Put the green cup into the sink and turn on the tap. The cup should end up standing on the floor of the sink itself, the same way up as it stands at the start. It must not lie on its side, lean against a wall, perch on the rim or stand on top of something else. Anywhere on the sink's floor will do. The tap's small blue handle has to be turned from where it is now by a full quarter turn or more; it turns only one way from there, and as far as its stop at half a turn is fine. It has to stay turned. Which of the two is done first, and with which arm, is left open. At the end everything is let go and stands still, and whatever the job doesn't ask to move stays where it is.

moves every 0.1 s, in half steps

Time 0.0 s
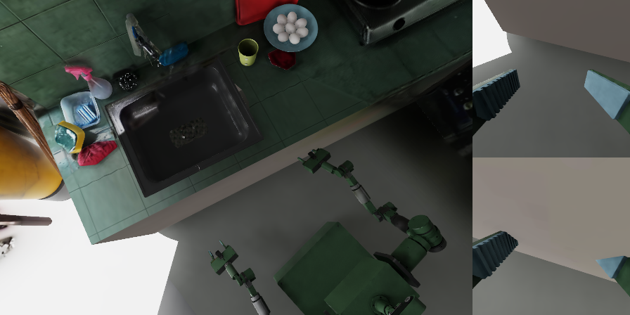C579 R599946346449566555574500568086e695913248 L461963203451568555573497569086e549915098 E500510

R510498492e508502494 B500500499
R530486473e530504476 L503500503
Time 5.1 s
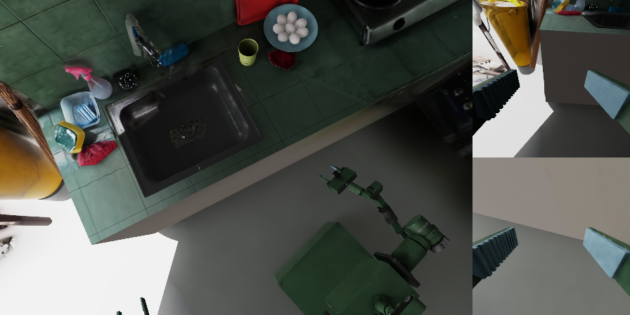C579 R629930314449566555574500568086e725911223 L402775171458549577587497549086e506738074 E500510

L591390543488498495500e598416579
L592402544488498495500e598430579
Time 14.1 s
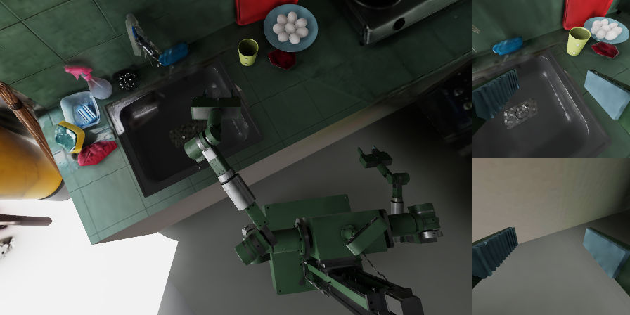C579 R693930349491566574599500511086e718911219 L479741356501567574600500499086e514718231 E531506

B518501479
B518502480
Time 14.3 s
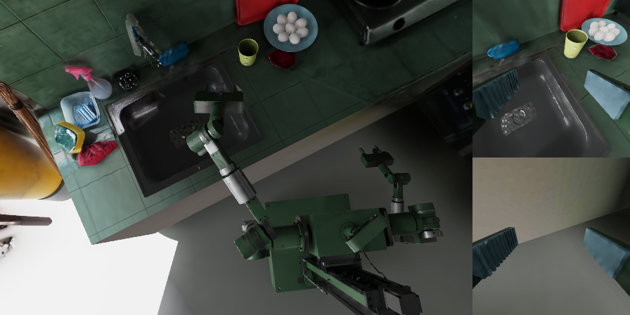C579 R695930350493566575600500510086e718911219 L482741361502567574600500497086e514718235 E531506

B518502480
B518502479
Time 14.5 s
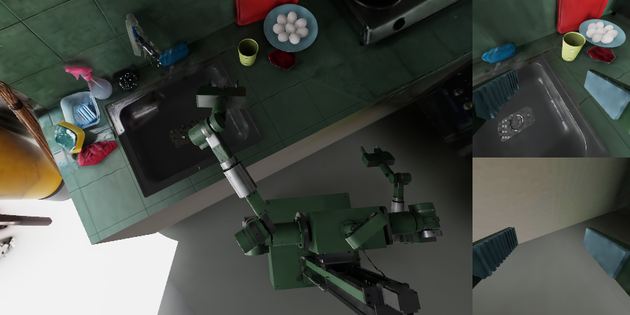C579 R698930350494566575600500508086e717911219 L484741365504567574600500495086e514718239 E531506

B517501479
B517501479
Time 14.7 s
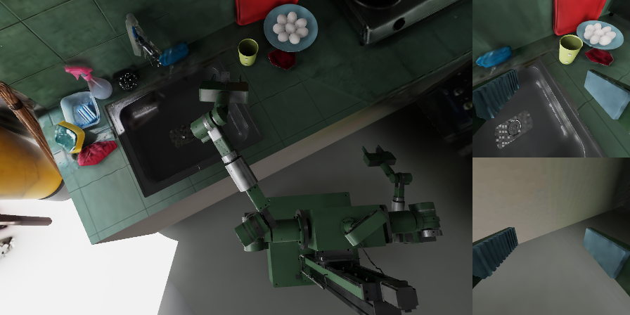C579 R700930350496566575600500506086e717911219 L487741370505567574600500493086e515718243 E531506

B517501479
B517501479
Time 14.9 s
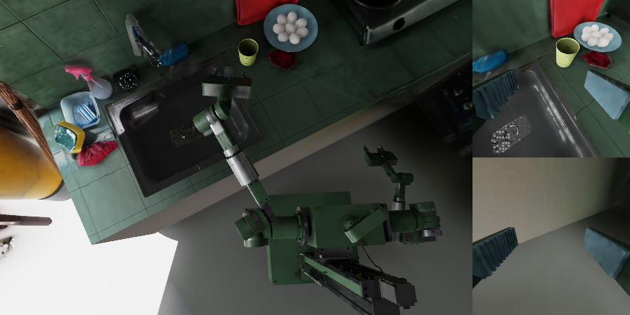C579 R702930351497566575600500504086e717911219 L490741374507567574600500491086e515718247 E531506

B518501480
B513501485
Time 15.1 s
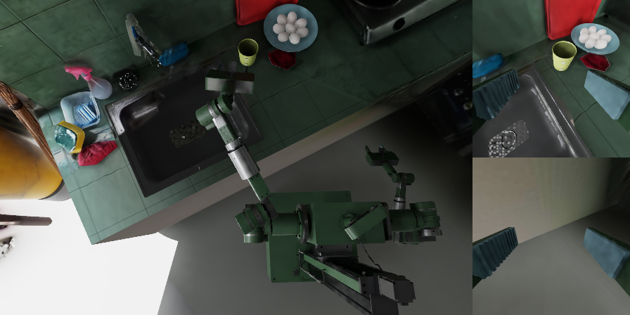C579 R705930351499566575600500502086e717911219 L493741379508567574599500489086e515718250 E531506

B509501491
hold
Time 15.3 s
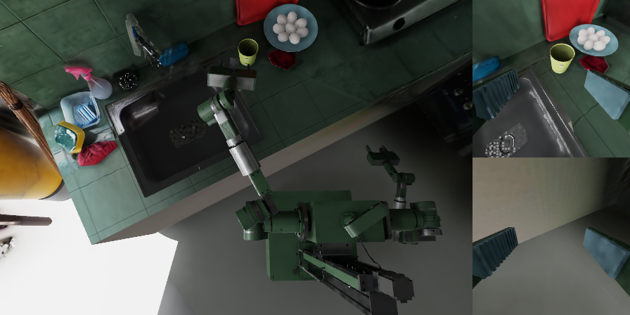C579 R706930351499566575600500501086e716911219 L494741381509567574599500488086e515718253 E531506

hold
hold
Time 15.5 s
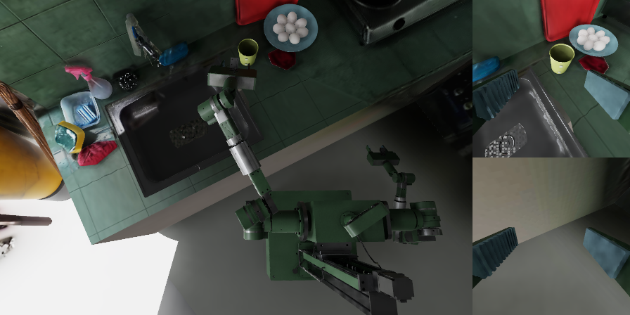C579 R706930351500566575600500501086e716911219 L494741381509567574599500488086e515718253 E531506

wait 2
L511518523496502502500e503504525
L537562573486506503500e507516587
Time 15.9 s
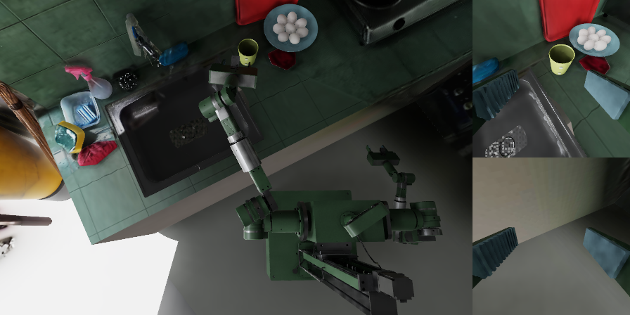C579 R706930351499566575600500501086e716911219 L496744386509568572599501487086e516719258 E531506

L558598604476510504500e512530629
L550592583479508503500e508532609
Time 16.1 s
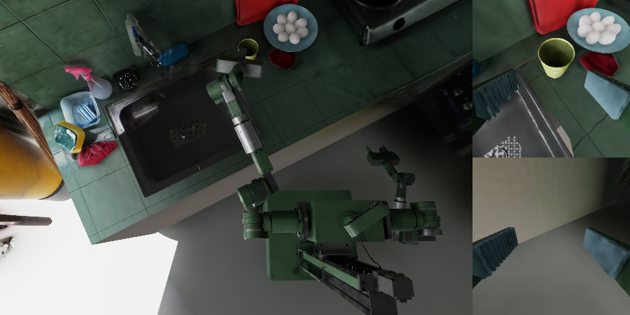C579 R706930351500566575600500501086e716911219 L503755396511575565599501483086e517722270 E531506

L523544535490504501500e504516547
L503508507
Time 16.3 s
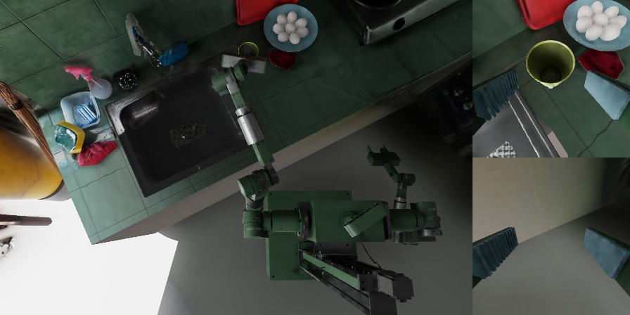C579 R707930350500566575600500500086e716911218 L506758400512577563598500481086e518724275 E531506

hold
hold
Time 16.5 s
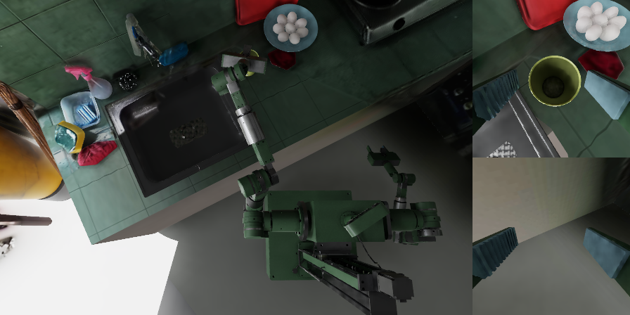C579 R707930350500566575600500500086e716911218 L506758400512577563598501481086e518724275 E531506

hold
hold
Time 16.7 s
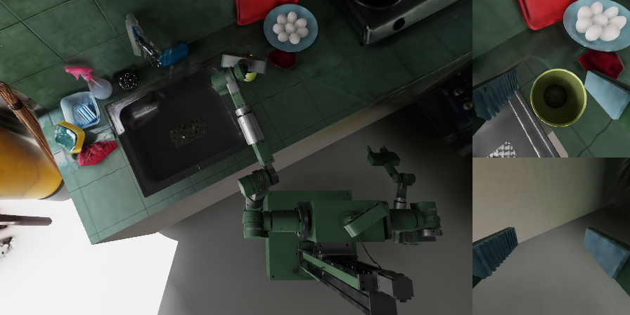C579 R707930350500566575600500500086e716911218 L506758400512577563598501481086e518724275 E531506

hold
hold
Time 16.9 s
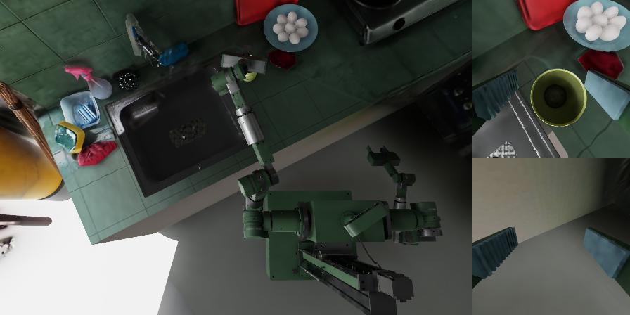C579 R707930350500566575600500500086e716911218 L506758400512577563598501481086e518723275 E531506

L498496476e505490473
L495486420e512476418
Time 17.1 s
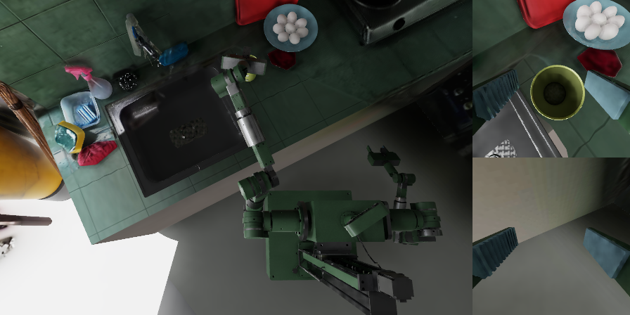C579 R707930350500566575600500500086e716911218 L505757395512577563598500482086e518722271 E531506

L494482379502498501500e517470379
L498486400e516480397
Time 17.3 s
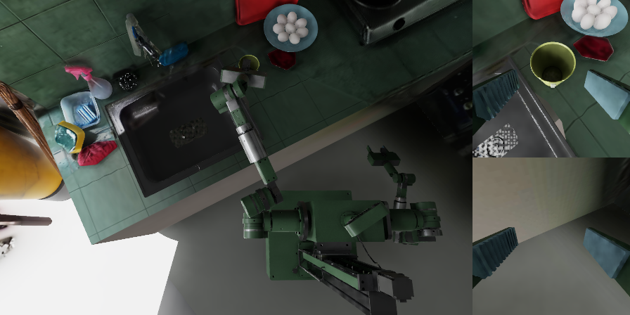C579 R707930351500566575600500500086e716911218 L505756382511577563598500482086e520719259 E531506

L500490458e505494456
L500496493
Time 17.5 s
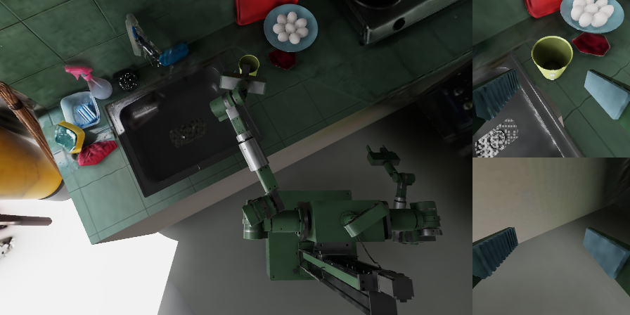C579 R706930351500566575600500500086e716911219 L504755379511576564599501483086e520719255 E531506

hold
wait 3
L502508508
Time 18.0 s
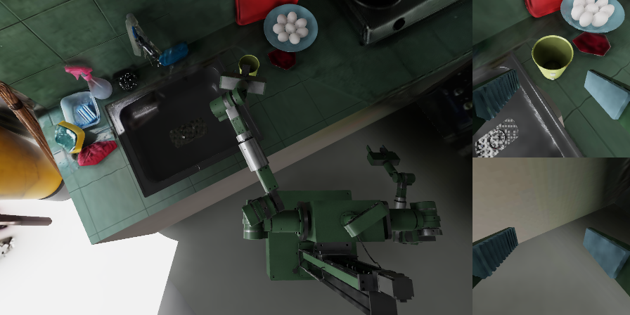C579 R706930351500566575600500500086e716911219 L504755379510576564599501483086e520719255 E531506

L505516515
L504520517
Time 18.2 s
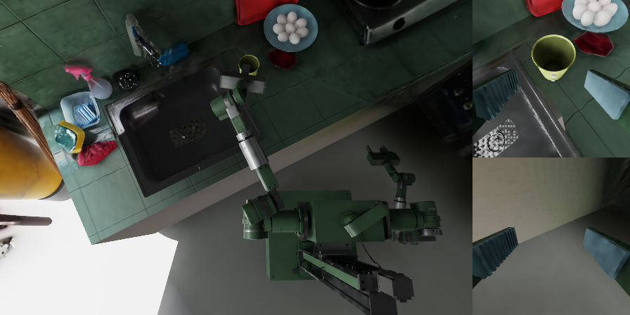C579 R706930351500566575600500500086e716911219 L504757381510576564599501483086e520719256 E531506

L504522517
L506522518
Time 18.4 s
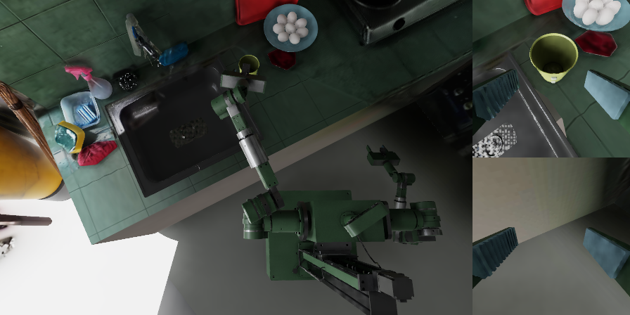C579 R706930351500566575600500500086e716911219 L504760383510576564599501483086e521719257 E531506

L506520518
L504520517
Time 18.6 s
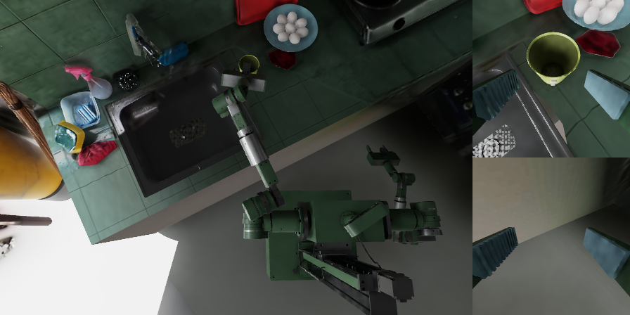C579 R706930351500566575600500500086e716911219 L505762385510576564599501483086e521719259 E531506

L504522517
L504522517
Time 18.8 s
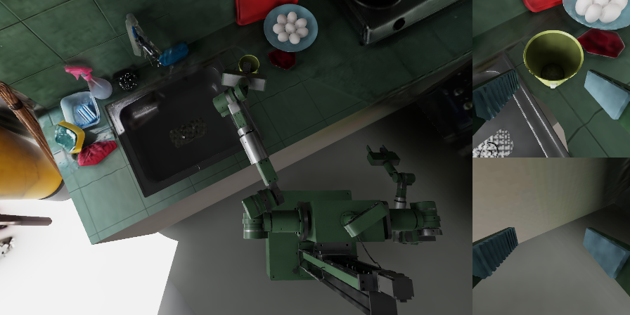C579 R706930351500566575600500500086e716911219 L505764386510576564599501483086e521720260 E531506

L502520515
L502520515
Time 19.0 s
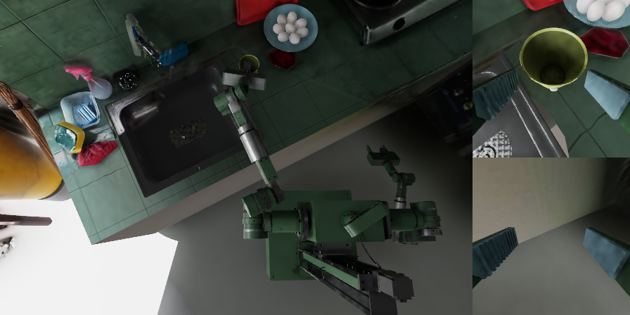C579 R706930351500566575600500500086e716911219 L505766388510576564599501483086e521720262 E531506

L504522517
L503520518
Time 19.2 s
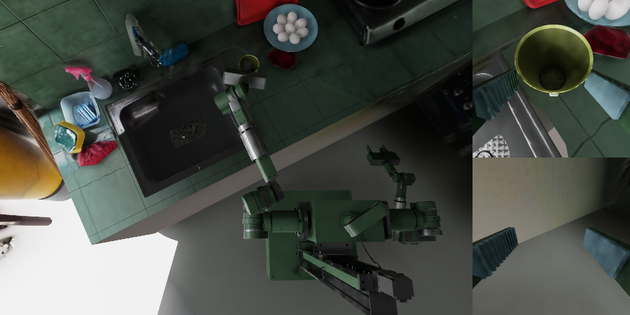C579 R706930351500566575600500500086e716911219 L506768390510576564599501483086e521720263 E531506

L503520518
L502514508
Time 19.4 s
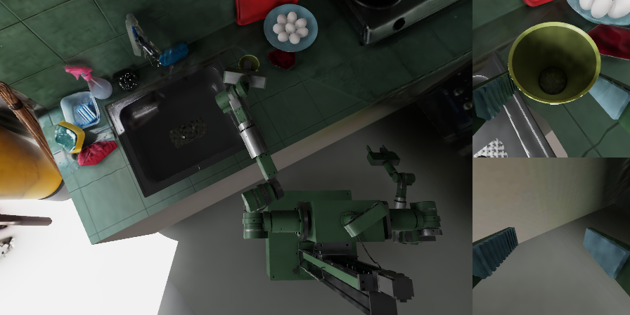C579 R706930351500566575600500500086e716911219 L506770392510576564599501483086e521721265 E531506

L502512508
L502512513
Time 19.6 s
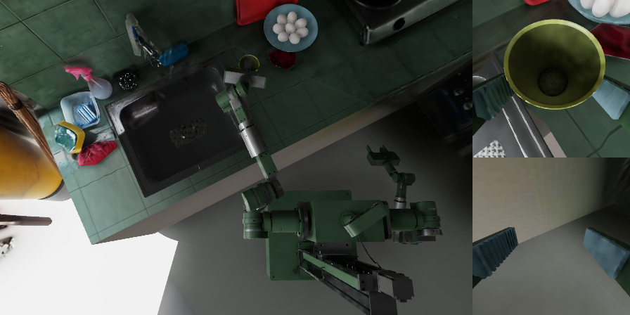C579 R706930351500566575600500500086e716911219 L506771393510576564599501483086e521721265 E531506

L503512511
L502512508
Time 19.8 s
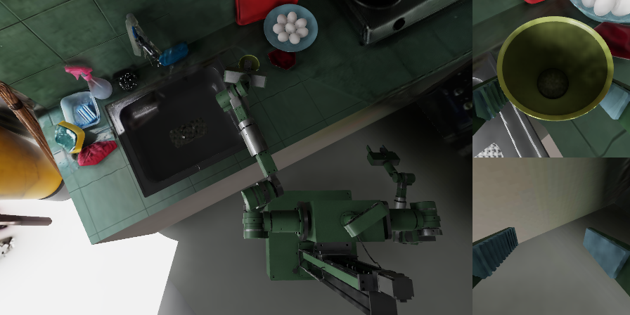C579 R706930351500566575600500500086e716911219 L506773394510576564599501483086e521721266 E531506

L502512508
L502510508
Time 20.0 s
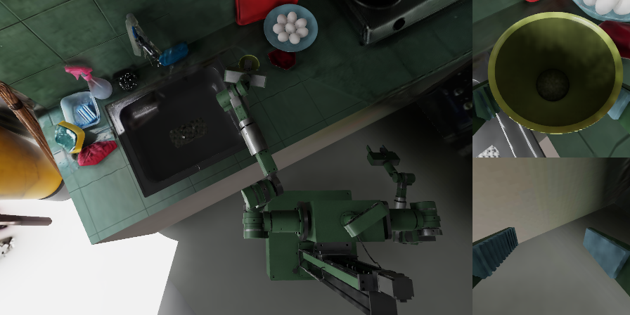C579 R706930351500566575600500500086e716911219 L507774395510576564599501483086e521721267 E531506

L502510508
L502510508
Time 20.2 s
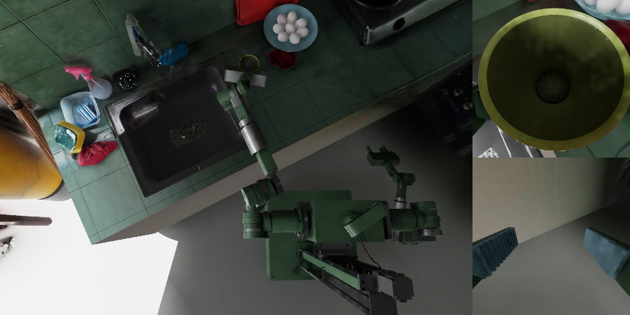C579 R706930351500566575600500500086e716911219 L507775395510576564599501483086e521721268 E531506

L501504503498500499478
L500500500498500499478
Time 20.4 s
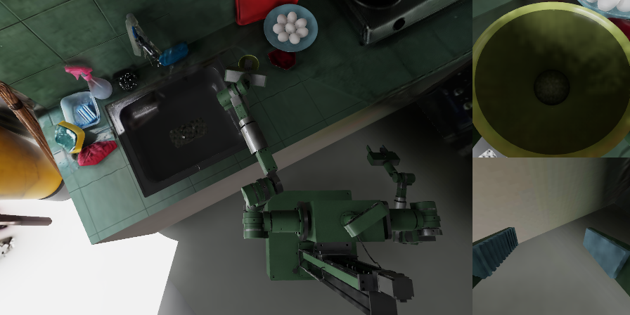C579 R706930351500566575600500500086e716911219 L507776396511577563599501483075e520722268 E531506

L500500500500500500490
L500500500500500500490
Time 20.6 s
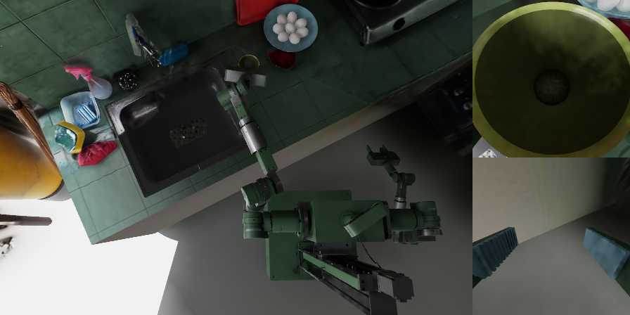C579 R706930351500566575600500500086e716911219 L507776396511577563599501483075e520722269 E531506

L500500500500500500490
L500490500
L500478500
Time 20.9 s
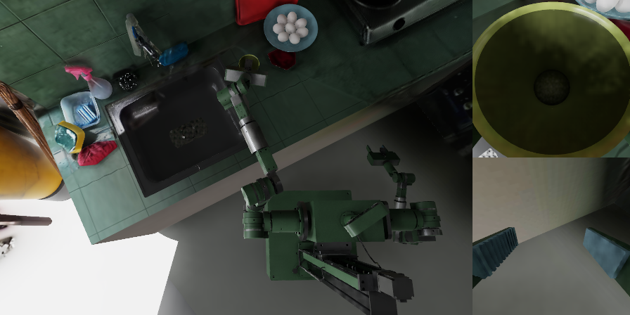C579 R706930351500566575600500500086e716911219 L507774396511577563598500483075e520722269 E531506

L500474500
L500474500
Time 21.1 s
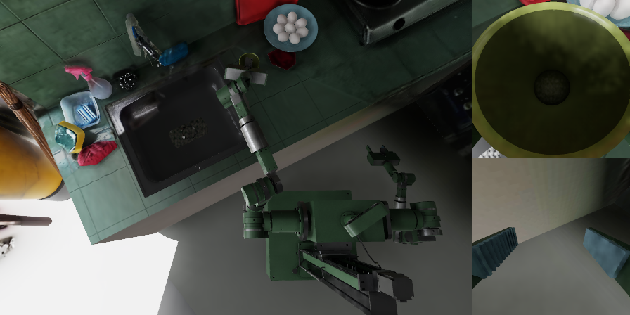C579 R706930351500566575600500500086e716911219 L507771396511576563598500483075e520722269 E531506

L499484502
hold
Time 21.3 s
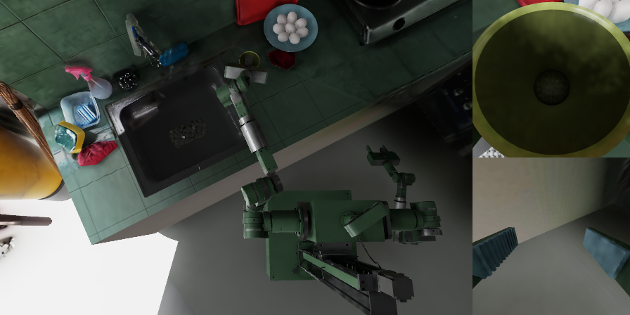C579 R706930351500566575600500500086e716911219 L507770396511576564598500483075e520722269 E531506

hold
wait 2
L469498486502492501490e499496486
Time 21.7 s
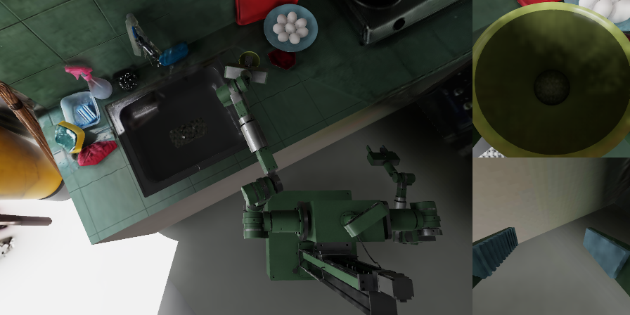C579 R706930351500566575600500500086e716911218 L506770395510576564599501484075e521722268 E531506

L397490446501474503490e502488459
L329480397501458503490e502484431
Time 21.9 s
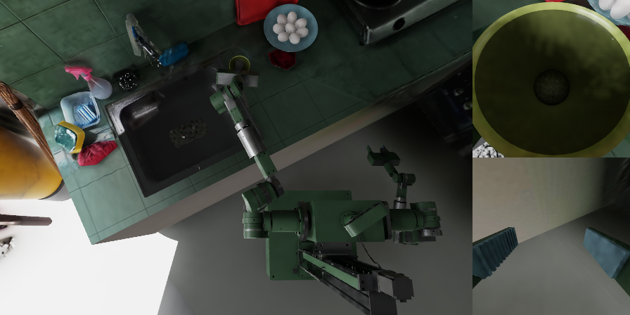C579 R707930351500566575600500500086e716911218 L492769388501577564600502496075e521720263 E531506

L305480362502450501490e502482417
L332488360501454498490e501488421
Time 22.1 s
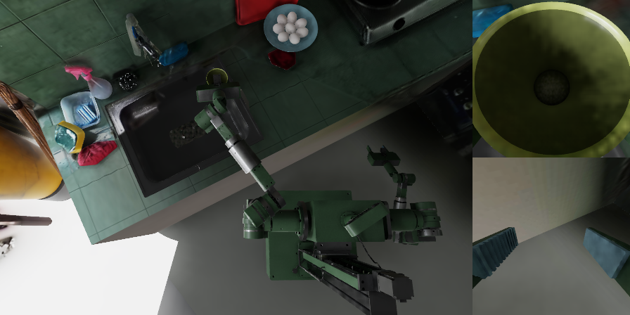C579 R707930351500566575600500500086e716911218 L471767373489577563599502515075e521719255 E531506

L398494402502472497490e502494447
L465498462501490498490e501498479
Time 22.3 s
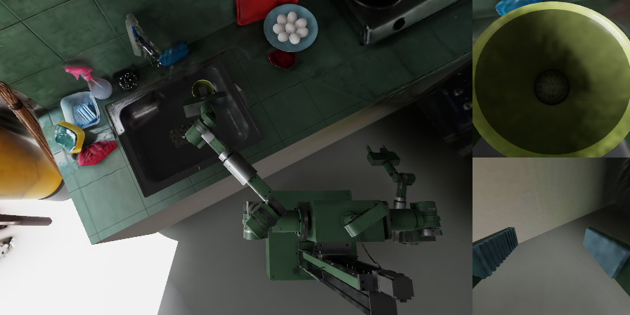C579 R706930351500566575600500500086e716911219 L462767364484576563597500524075e521718250 E531506

L494498494
hold
